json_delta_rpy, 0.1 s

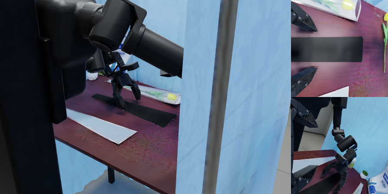R 375 -89 257, -41 87 -26, 55 1 -83, 108. L 406 38 11, 3 -51 -86, -100 -6 0, 104. Camera -709 -875 831, 70 53 -47, 60 -80 0

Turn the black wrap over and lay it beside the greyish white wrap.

{"left": {"position": {"x": 0.0, "y": -0.4, "z": -0.6}, "grip": 0.64}}
